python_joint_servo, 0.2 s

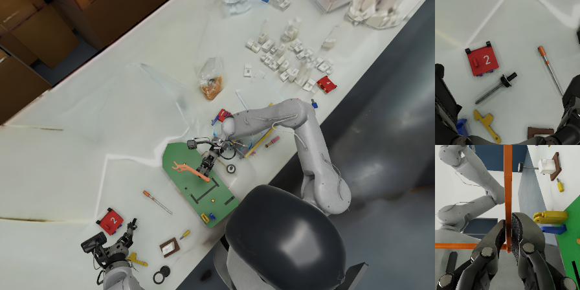R joints 18 -54 -52 -84 96 -46 55, 380 -32 196, -18 98 -7, 11 -5 -99, 6. L joints 80 -53 -111 -124 37 -5 -75, 457 345 255, 77 -22 -60, -27 -96 1, 121. Camera 209 44 1186, 20 -22 -95, -74 -68 0
right.servo_j([0.309, -0.944, -0.910, -1.465, 1.671, -0.804, 0.968])
right.gripper.move(0.006)
left.servo_j([1.403, -0.924, -1.933, -2.167, 0.640, -0.092, -1.315])
left.gripper.move(0.121)

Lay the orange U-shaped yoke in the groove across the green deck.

right.servo_j([0.214, -0.967, -0.783, -1.412, 1.631, -0.792, 0.998])
right.gripper.move(0.000)
